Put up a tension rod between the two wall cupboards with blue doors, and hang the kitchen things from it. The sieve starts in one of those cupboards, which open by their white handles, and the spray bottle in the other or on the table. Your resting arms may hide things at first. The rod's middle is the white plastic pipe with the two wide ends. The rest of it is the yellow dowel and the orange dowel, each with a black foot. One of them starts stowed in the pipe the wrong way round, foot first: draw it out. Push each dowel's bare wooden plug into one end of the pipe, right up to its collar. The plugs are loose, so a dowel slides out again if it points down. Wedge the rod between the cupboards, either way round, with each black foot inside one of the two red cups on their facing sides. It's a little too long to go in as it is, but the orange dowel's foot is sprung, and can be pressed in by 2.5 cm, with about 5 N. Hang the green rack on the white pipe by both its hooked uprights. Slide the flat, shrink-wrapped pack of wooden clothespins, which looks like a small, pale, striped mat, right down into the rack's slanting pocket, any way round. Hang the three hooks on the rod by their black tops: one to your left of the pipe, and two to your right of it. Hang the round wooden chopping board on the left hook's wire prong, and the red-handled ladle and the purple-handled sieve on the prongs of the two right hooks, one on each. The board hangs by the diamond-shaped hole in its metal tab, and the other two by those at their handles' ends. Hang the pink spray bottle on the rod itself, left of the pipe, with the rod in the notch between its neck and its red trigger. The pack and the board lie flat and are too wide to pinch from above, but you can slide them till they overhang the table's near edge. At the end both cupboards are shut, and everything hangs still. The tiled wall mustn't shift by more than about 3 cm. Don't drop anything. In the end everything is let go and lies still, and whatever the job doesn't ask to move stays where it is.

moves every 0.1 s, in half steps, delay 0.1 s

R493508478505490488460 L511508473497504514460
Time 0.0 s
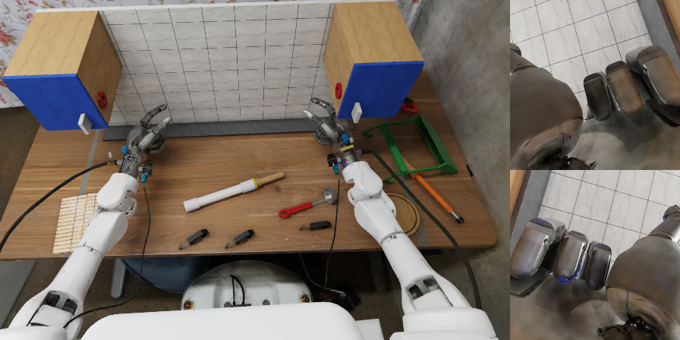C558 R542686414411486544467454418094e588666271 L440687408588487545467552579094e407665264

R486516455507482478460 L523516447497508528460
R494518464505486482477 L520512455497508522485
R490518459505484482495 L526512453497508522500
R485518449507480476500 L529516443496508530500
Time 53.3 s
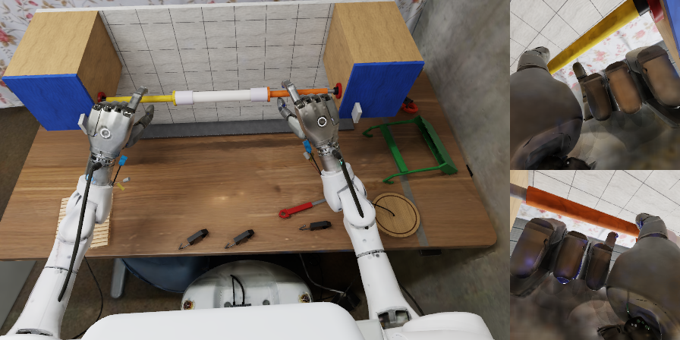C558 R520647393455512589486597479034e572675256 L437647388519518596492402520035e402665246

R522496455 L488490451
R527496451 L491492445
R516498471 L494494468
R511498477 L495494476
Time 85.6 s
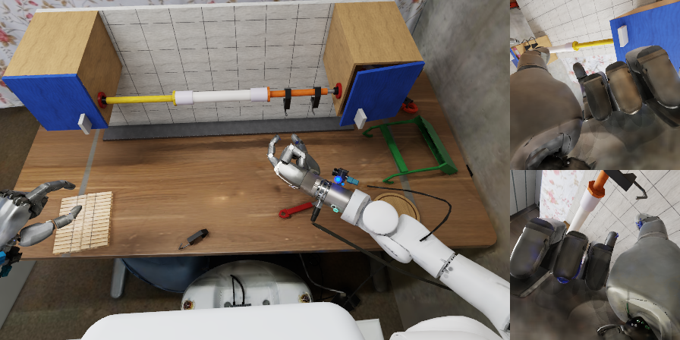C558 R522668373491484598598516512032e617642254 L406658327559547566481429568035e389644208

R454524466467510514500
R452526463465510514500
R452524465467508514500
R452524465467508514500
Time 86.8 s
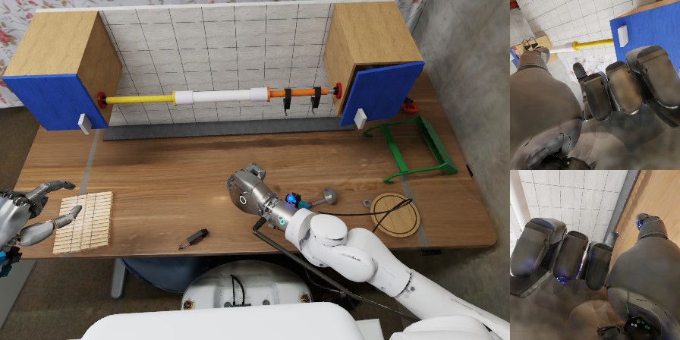C558 R497687354507554584588536470032e604658252 L406658327559547566481429568035e389644208

R453520474467510514500
R457524476469510514500
R459526478467512514500
R457528476465512514500
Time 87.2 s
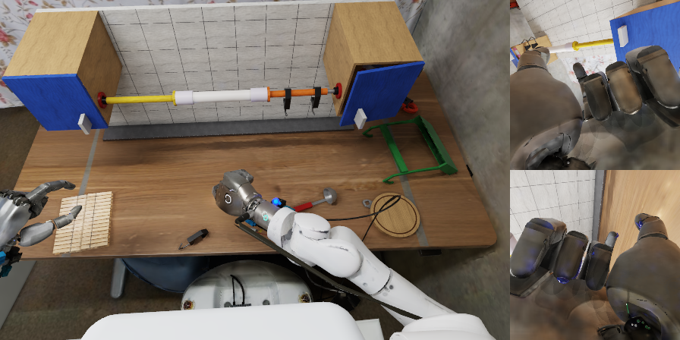C558 R488692348506573568582536455032e594666253 L406658327559547566481429568035e389644208

R457526476467512512500
R459528476467512512500
R457530474465510514500e454518506
R457530476465512514500e456516506
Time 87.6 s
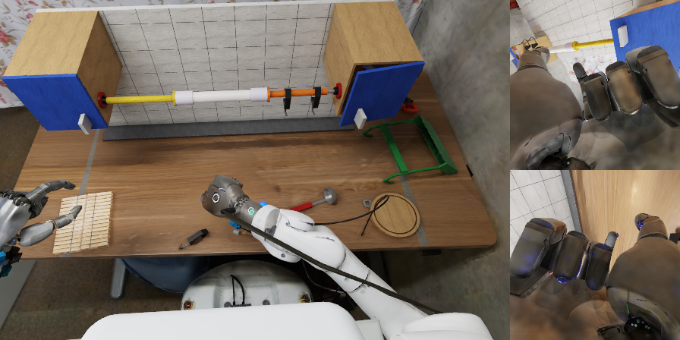C558 R479698342502588547574530440032e583672253 L406658327559547566481429568036e389644208

R459530478467512512500
R457530474467512514500
R459530474465512514500
R459532472463512512500
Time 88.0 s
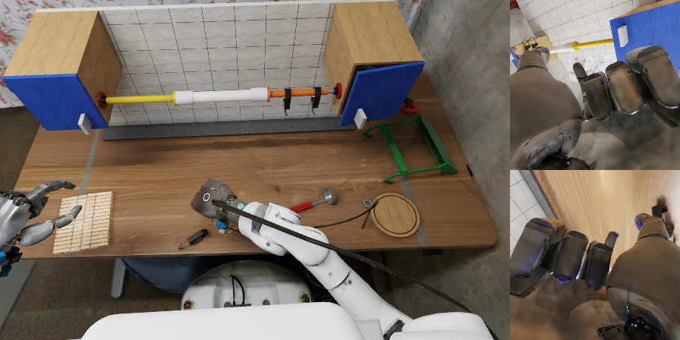C558 R470704336495597522565520427032e573675253 L406658327559547566481429568036e389644208

R477520487480506507500
R479518489484506507500
R477520485480508507500
R475522483478508507500
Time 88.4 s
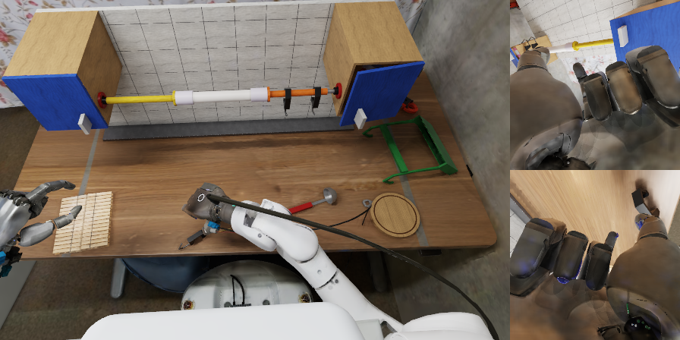C558 R464708332490599507561511421032e567676252 L406658327559547566481429568036e389644208

R485514489486504505500
R490512491490504503500
R490512493488504503500
R488512491488504503500
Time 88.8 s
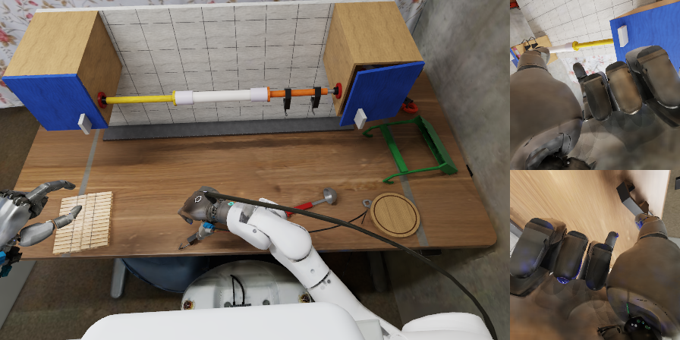C558 R462711330487599499559507419032e564676252 L406658327559547566481429568036e389644208

R492510496490504503500
R492508496492504504500
R492510496492504502500
R490510493490504503500
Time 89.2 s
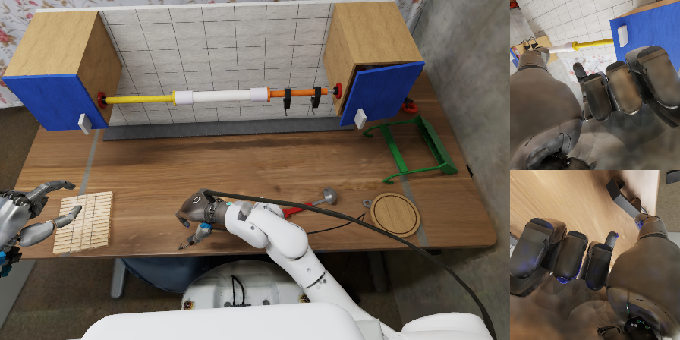C558 R459712328484598492557503418032e561677251 L406658327559547566481429568036e389644208

R492506496492502502500
R500504500
hold
hold
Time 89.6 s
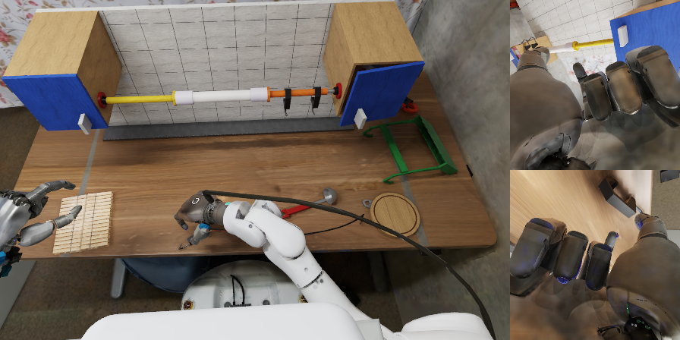C558 R458713327483598489556500417032e560677251 L406658327559547566481429568036e389644208

hold
R496524498
R492550494
R493556488
R495548486
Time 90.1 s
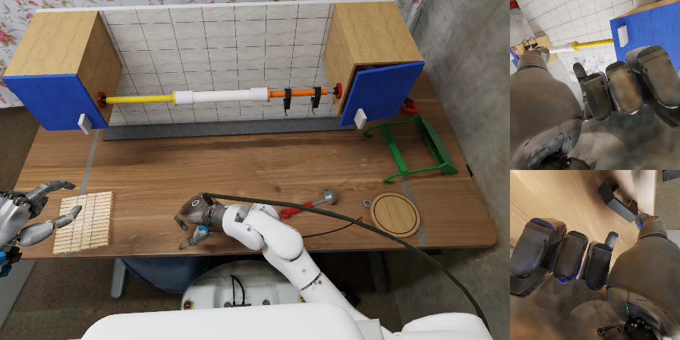C558 R457718328483598489556501417032e560677251 L406658327559547566481429568036e389644208

R497532490
R498524492
R498514496
R500506496
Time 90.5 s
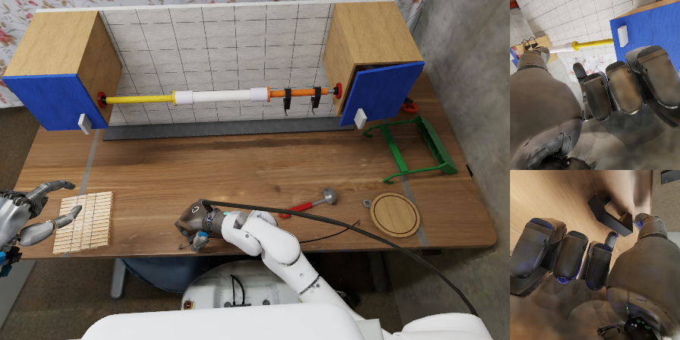C558 R456724326483598489556500417032e560677250 L406658327559547566481429568036e389644208

R500502498498500502466
R500502498500500502466
R502502500500500500492
R502502498500498498492
